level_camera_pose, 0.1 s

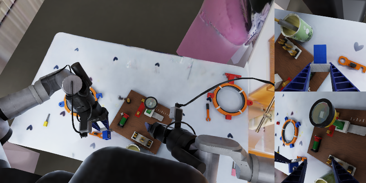R 57 730 143, -45 72 53, 81 58 -10, 47. L -147 793 134, 35 78 -52, -93 33 -15, 36. Camera 915, 0 93 37, 100 0 0
R514683286455572553581558490047 L463698283535578448407533485036

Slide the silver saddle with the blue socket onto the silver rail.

R515684283451568554576564488046 L472696284541573445409536479000
